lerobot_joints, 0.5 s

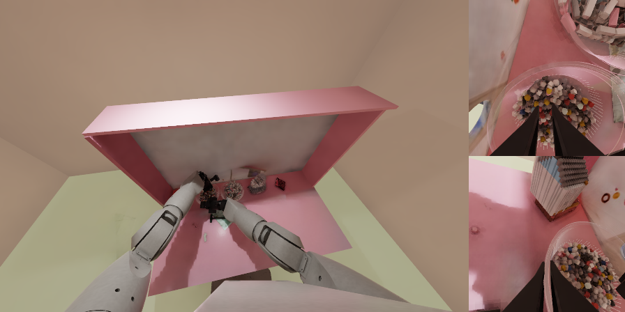R joints -28 9 60 25 15 18 20, 512 273 64, 22 79 -57, 94 -2 33, 7. L joints 32 20 -39 -39 -20 24 50, 638 251 66, 11 -18 -98, -87 -50 0, 17. Torso joints -30. Base. Camera 159 59 1003, 66 0 -75, 0 -100 0
{"right_j1.pos": -28.4, "right_j2.pos": 9.1, "right_j3.pos": 59.7, "right_j4.pos": 25.1, "right_j5.pos": 15.2, "right_j6.pos": 18.1, "right_j7.pos": 20.1, "right_grip.pos": 8, "left_j1.pos": 31.5, "left_j2.pos": 20.2, "left_j3.pos": -39.0, "left_j4.pos": -39.1, "left_j5.pos": -20.1, "left_j6.pos": 24.3, "left_j7.pos": 50.2, "left_grip.pos": 19, "t1.pos": -30.0, "forward.pos": 0.0, "left.pos": 0.0, "turn_left.pos": 0.0}

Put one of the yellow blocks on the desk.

{"right_j1.pos": -28.4, "right_j2.pos": 9.0, "right_j3.pos": 59.9, "right_j4.pos": 25.4, "right_j5.pos": 15.4, "right_j6.pos": 17.2, "right_j7.pos": 20.4, "right_grip.pos": 2, "left_j1.pos": 32.2, "left_j2.pos": 19.1, "left_j3.pos": -39.0, "left_j4.pos": -36.9, "left_j5.pos": -20.1, "left_j6.pos": 23.4, "left_j7.pos": 49.5, "left_grip.pos": 19, "t1.pos": -30.0, "forward.pos": 0.0, "left.pos": 0.0, "turn_left.pos": 0.0}
